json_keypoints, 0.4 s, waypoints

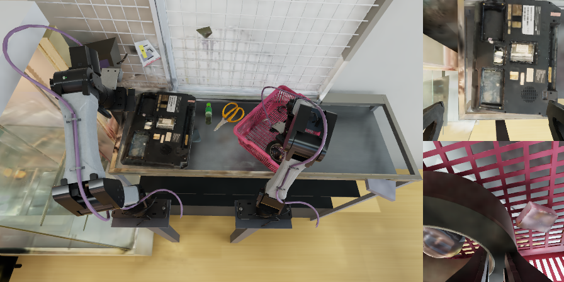R 254 -353 30, -19 -11 -98, 55 -84 -1, 11. L 273 269 301, 46 -2 -89, -1 -100 1, 90. Camera -175 -19 896, 47 -1 -88, 1 -100 2
{"right": {"points": [276.4, -339.8, 146.8, 245.4, -339.7, 29.8, 262.5, -365.7, 29.4]}, "left": {"points": [217.8, 270.8, 407.1, 272.2, 213.8, 301.2, 273.7, 323.4, 299.8]}}

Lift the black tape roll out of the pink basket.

{"right": {"points": [262.7, -329.1, 312.2, 262.9, -348.8, 193.4, 274.5, -364.6, 197.7]}, "left": {"points": [217.8, 270.8, 407.1, 272.2, 213.8, 301.3, 273.7, 323.4, 299.8]}}
